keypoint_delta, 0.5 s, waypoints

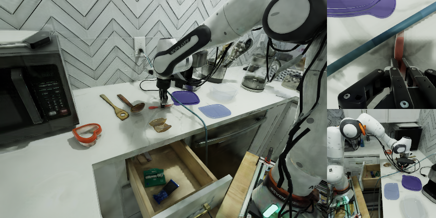R 19 454 749, 1 100 0, 18 0 -98, 12. Camera 468, 3 54 84, 100 -5 0

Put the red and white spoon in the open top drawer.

R504418447501500488497500510
